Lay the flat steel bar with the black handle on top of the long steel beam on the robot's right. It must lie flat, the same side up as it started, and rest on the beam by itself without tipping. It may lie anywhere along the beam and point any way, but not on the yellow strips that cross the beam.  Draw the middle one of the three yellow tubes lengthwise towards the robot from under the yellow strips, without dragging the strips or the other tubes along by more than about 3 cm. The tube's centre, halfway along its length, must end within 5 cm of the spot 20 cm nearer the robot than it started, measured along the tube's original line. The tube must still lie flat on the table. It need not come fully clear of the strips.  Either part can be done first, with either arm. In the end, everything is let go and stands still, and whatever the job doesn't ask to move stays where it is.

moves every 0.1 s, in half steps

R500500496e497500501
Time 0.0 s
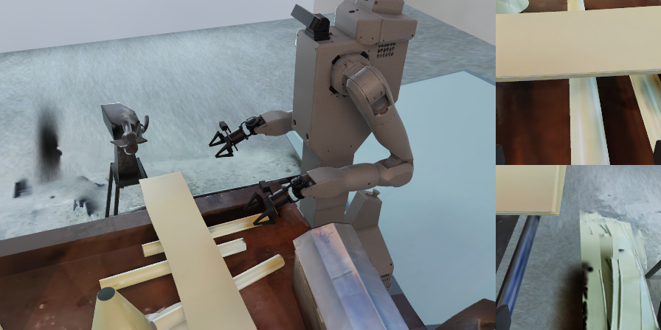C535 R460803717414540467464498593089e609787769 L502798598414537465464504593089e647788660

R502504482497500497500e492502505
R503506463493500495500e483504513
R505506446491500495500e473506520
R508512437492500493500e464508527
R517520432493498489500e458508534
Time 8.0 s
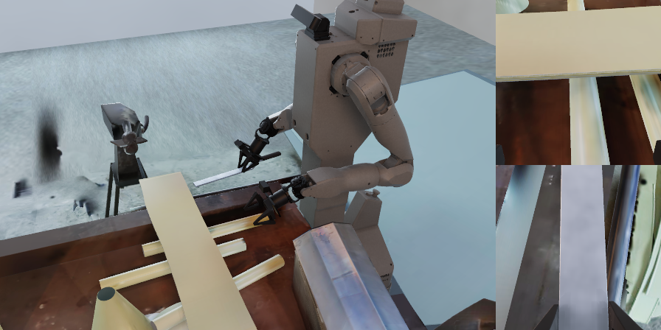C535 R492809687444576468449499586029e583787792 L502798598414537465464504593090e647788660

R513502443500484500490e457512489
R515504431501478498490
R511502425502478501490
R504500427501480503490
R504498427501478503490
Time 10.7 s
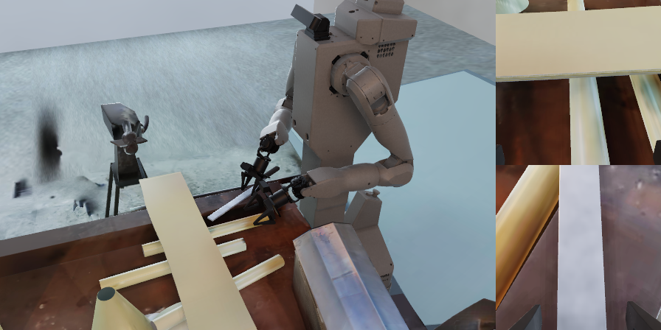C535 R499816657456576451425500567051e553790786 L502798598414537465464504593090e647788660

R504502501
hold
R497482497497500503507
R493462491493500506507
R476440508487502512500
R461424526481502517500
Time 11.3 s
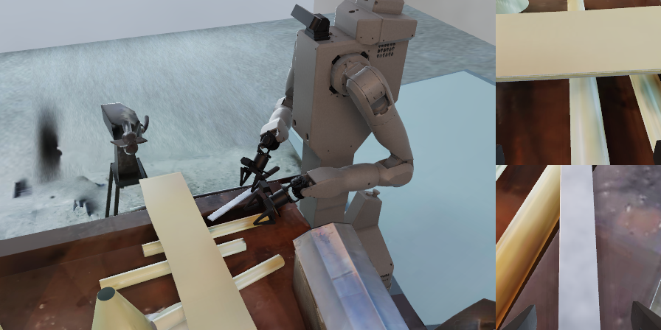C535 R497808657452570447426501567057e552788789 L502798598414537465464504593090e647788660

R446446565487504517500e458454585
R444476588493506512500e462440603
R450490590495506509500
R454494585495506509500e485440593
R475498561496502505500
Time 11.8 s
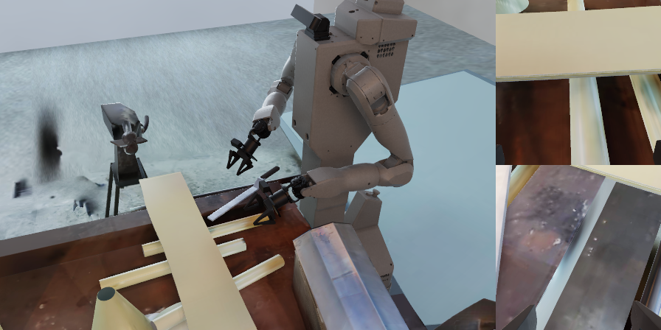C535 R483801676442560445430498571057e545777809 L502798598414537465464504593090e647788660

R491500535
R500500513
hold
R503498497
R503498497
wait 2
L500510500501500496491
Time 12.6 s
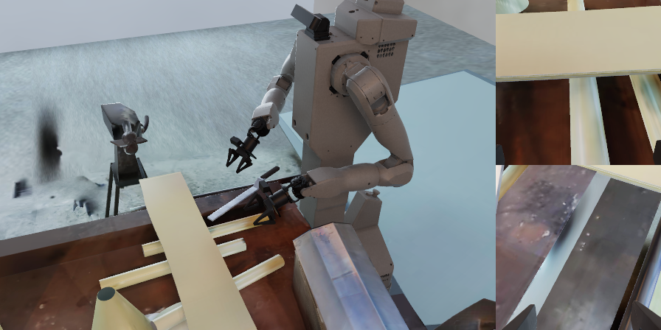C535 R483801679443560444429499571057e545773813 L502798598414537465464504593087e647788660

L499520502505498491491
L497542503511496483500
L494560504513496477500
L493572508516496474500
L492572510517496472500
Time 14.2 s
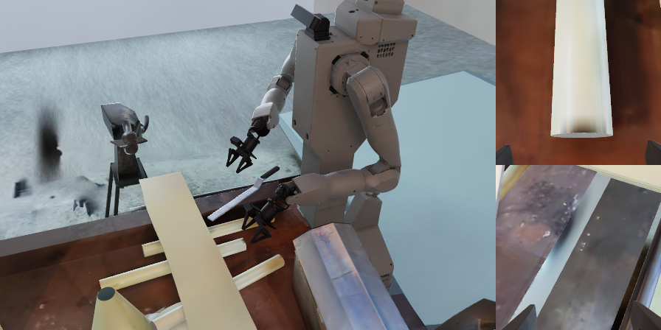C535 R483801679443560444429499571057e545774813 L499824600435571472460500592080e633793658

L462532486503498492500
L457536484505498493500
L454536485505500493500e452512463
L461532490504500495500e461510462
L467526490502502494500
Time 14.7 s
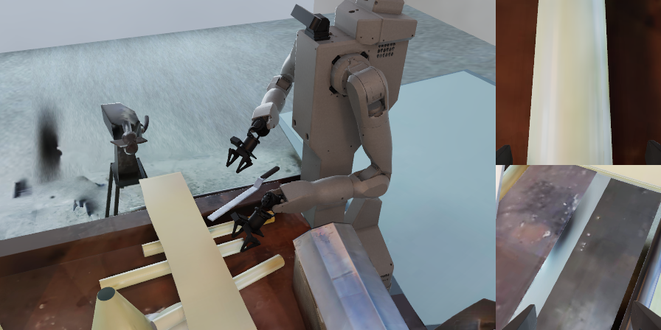C535 R483801679443560444429499571057e545774813 L490832598439575475459498591080e623796653

L480516486
L488512491
L493504495499500497460
L499502497499500497460
L499502497500500500460
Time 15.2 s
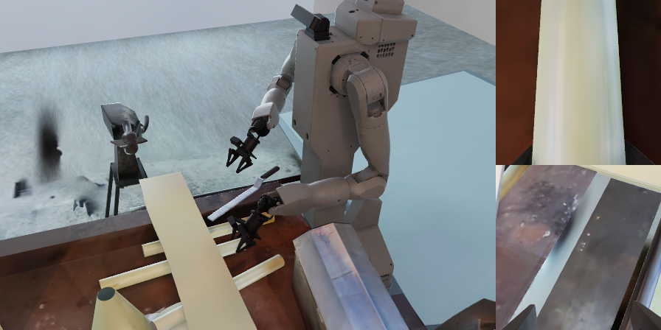C535 R483801679443560444429499571057e545774813 L487835596441577474459499591050e620796651

L501500498500500500460
L501502498500500500460
L501502498500500500460
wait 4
L509500503
L518500509
L540500519
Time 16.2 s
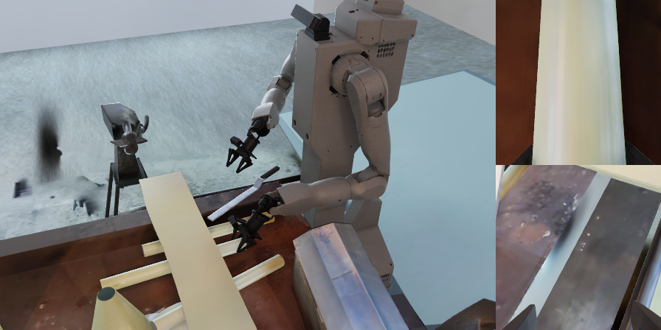C535 R483801679443560444429499571057e545774813 L489835597441576474459499591050e622796651

L561504527
L577504535
L582504537e587476517
L584504537e590472516
L586502534
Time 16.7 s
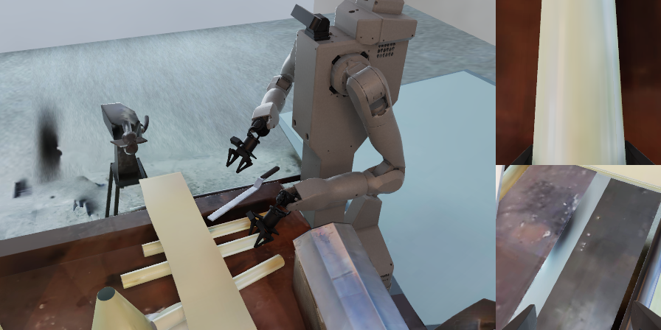C535 R483801679443560444429499571057e545774813 L506835603440576474459499591050e640791656

L584502539
L583504541
L583504541
L584502539
L574502536e572456512
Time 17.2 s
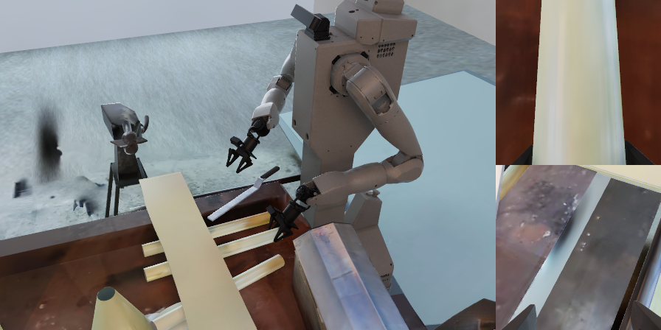C535 R483801679443560444429499571057e545774813 L525835612440576474458499591050e658782662

L564502530e562460506
L544500520
L527498512
L512500509
L505498504
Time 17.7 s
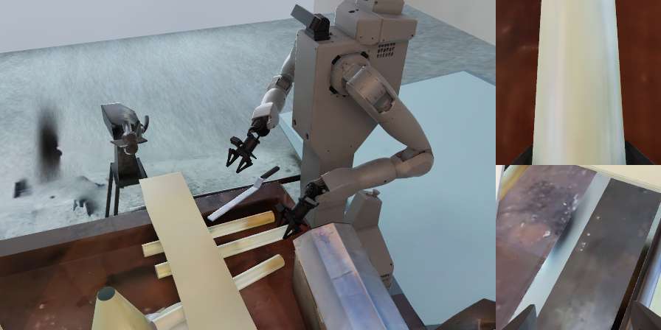C535 R483801679443560444429499571057e545774813 L533835615441576473459500591050e666777663

L501498503
L501498503
L501498503
L501498503
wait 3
L501500503500500500525
L501500503500500500525
L499500502500500500523
L498498499500500500505
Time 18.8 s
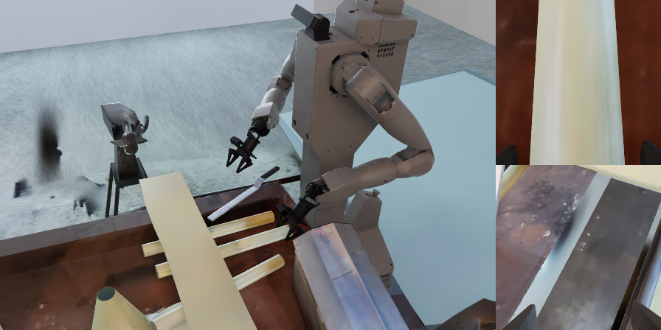C535 R483801679443560444429499571057e545774813 L533835615441577474459500591074e667776663

hold
hold
hold
L506490502
L513480505499500504500
L531454514497500509500
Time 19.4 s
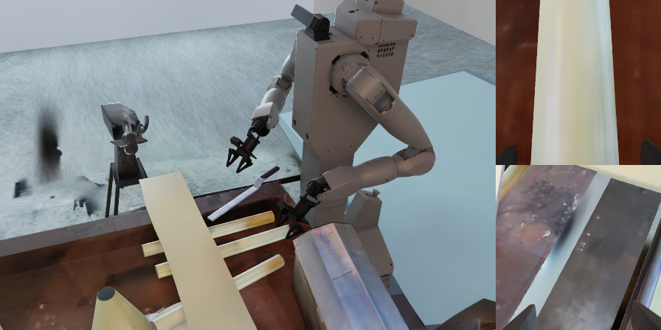C535 R483801679443560444429499571057e545774813 L534832616440575473459499591074e669774664

L548440520494500511500
L556436523495500509500
L554438520495500509500
L539454514495500507500
L528472510e534464495
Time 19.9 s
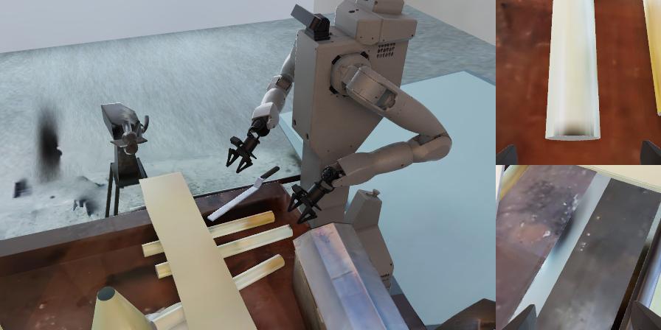C535 R483801679443560444429499571057e545774813 L545818621434569470458499591074e682761668

L512488502e516484491
L503496499
hold
hold
hold
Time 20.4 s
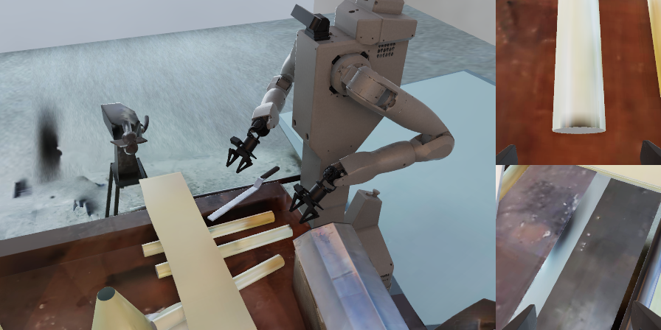C535 R483801679443560444429499571057e545774813 L546818621434569470458500591074e684759667

hold
hold
hold
hold
hold
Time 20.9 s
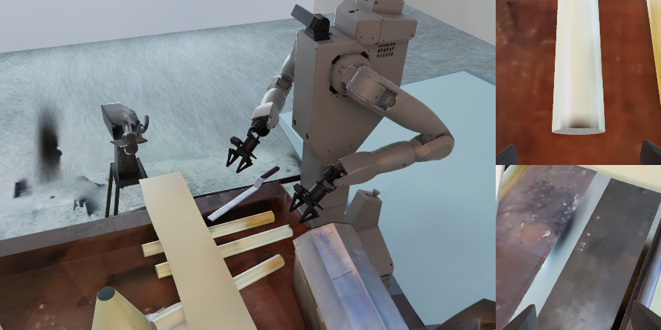C535 R483801679443560444429499571057e545774813 L546817621434569470458500591074e684759667

hold
hold
hold
hold
hold
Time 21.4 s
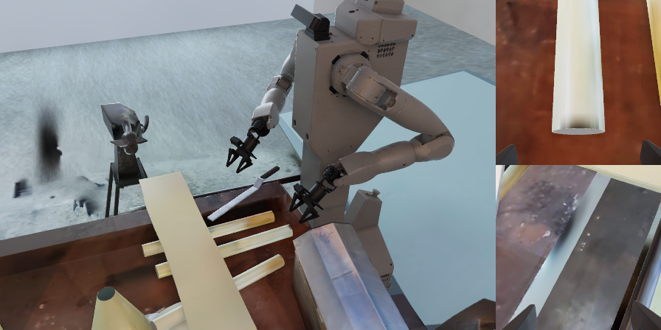C535 R483801679443560444429499571057e545774813 L546817621434569470458500591074e684759667

done
